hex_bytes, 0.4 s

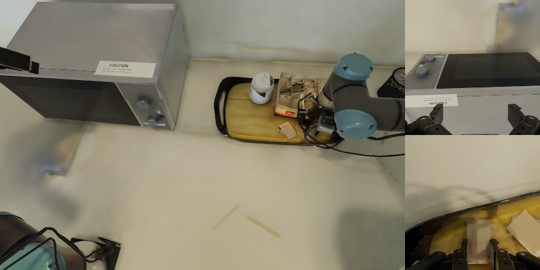R 320 760 397, 0 100 0, -94 0 34, 32. L -409 347 352, 7 87 48, -99 -1 17, 88. Camera 778, -7 89 46, 100 8 0

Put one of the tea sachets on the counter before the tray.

8857C562F80C8147CDC8F800800800800800800000
